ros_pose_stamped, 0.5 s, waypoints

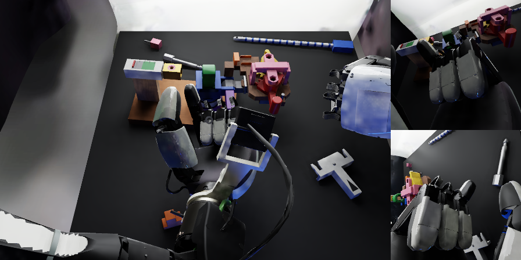R 467 -231 60, 41 -16 -90, -34 -94 1, 35, tips 40 102 68, 43 41 74, 23 74 4, 38 72 -10, 49 71 -26. L 419 60 136, 73 65 20, 62 -51 -60, 28, tips 34 -100 74, 34 -44 76, 17 -76 7, 31 -76 -4, 42 -80 -24. Camera 138 46 463, 56 0 -83, -4 -100 -3
right_pose: {position: {x: 0.4669, y: -0.2311, z: 0.0601}, orientation: {x: 0.959, y: -0.169, z: 0.223, w: 0.045}}
right_gripper: {position: 0.0354}
right_thumb: {thumb_x: 0.0397, thumb_y: 0.1019, thumb_z: 0.0681}
right_index: {index_x: 0.0428, index_y: 0.0409, index_z: 0.0737}
right_middle: {middle_x: 0.0230, middle_y: 0.0743, middle_z: 0.0045}
right_ring: {ring_x: 0.0380, ring_y: 0.0718, ring_z: -0.0095}
right_little: {little_x: 0.0494, little_y: 0.0705, little_z: -0.0260}
left_pose: {position: {x: 0.4187, y: 0.0598, z: 0.1364}, orientation: {x: -0.630, y: -0.023, z: -0.598, w: 0.494}}
left_gripper: {position: 0.0280}
left_thumb: {thumb_x: 0.0338, thumb_y: -0.0995, thumb_z: 0.0744}
left_index: {index_x: 0.0344, index_y: -0.0445, index_z: 0.0758}
left_middle: {middle_x: 0.0172, middle_y: -0.0764, middle_z: 0.0074}
left_ring: {ring_x: 0.0310, ring_y: -0.0756, ring_z: -0.0038}
left_little: {little_x: 0.0423, little_y: -0.0795, little_z: -0.0242}

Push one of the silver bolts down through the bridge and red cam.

right_pose: {position: {x: 0.4848, y: -0.2384, z: 0.0125}, orientation: {x: 0.960, y: -0.171, z: 0.220, w: 0.042}}
right_gripper: {position: 0.0319}
right_thumb: {thumb_x: 0.0396, thumb_y: 0.1027, thumb_z: 0.0683}
right_index: {index_x: 0.0428, index_y: 0.0403, index_z: 0.0739}
left_pose: {position: {x: 0.4187, y: 0.0600, z: 0.1363}, orientation: {x: -0.629, y: -0.023, z: -0.599, w: 0.495}}
left_gripper: {position: 0.0339}
left_thumb: {thumb_x: 0.0339, thumb_y: -0.0988, thumb_z: 0.0742}
left_index: {index_x: 0.0344, index_y: -0.0448, index_z: 0.0757}
